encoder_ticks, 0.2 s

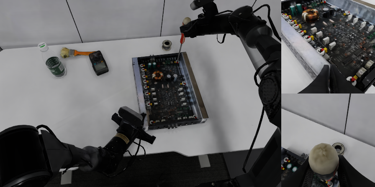R joints -4 117 -95 49 40 -65, 550 -250 216, 65 44 -62, 53 -85 -6, 28. L joints -68 120 -44 -37 -50 15, 272 -61 62, 72 -53 -45, -60 -80 0, 0. Camera 16 -33 700, 48 -4 -87, -9 -100 0
1999,3378,971,2601,2502,1307,28,1276,3409,1552,1627,1478,2217,0

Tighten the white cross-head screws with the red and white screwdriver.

2057,3361,1044,2448,2377,1537,0,1281,3425,1565,1630,1513,2216,0
